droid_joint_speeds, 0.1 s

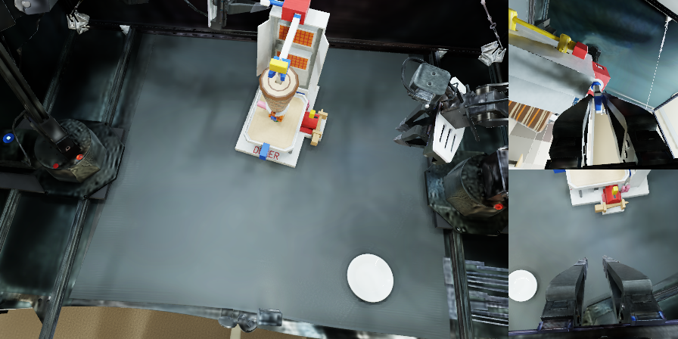R joints 0 -46 45 -12 60 24, 33 -234 211, 18 50 -85, 94 -33 0, 19. L joints 56 9 19 -101 68 3, 253 46 297, -20 -98 0, 44 -9 89, 9. Camera -305 21 802, 38 2 -93, 9 -100 1

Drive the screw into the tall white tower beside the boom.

[0.00, 0.00, 0.00, 0.00, 0.00, 0.00, 0.70, 0.00, -0.02, 0.03, 0.00, -0.01, -0.25, 1.00]
